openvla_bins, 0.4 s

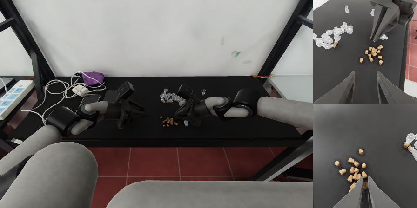R 82 44 606, -72 26 64, 34 -67 66, 6. L -49 30 562, 85 8 52, 34 67 -66, 30. Base. Camera 499, 0 -70 -72

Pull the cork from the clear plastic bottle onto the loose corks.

126 132 131 128 128 127 5 110 130 123 129 129 128 86 128 128 128
